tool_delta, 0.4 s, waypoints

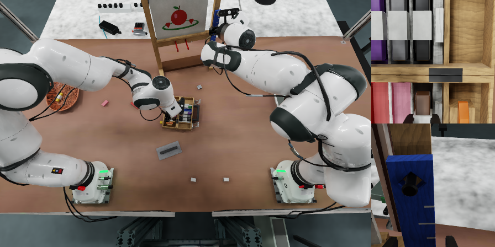R 160 626 796, -18 50 85, 98 0 21, 46. L -109 889 387, 0 100 0, -9 0 -100, 16. Camera 928, -1 93 36, 100 1 0

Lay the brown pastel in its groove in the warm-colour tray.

R501498512501499500501 L505498504499500500484
